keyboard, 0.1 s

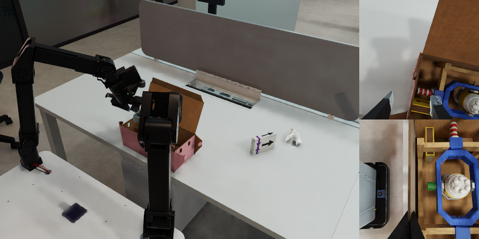R -105 742 919, -46 81 36, 61 -1 79, 3. L -182 704 1066, 23 89 40, 90 -4 -44, 40. Camera 833, 0 57 82, 100 0 0

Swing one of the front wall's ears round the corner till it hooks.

R> x3 L> a5 s6 k2 q3 j1 z5
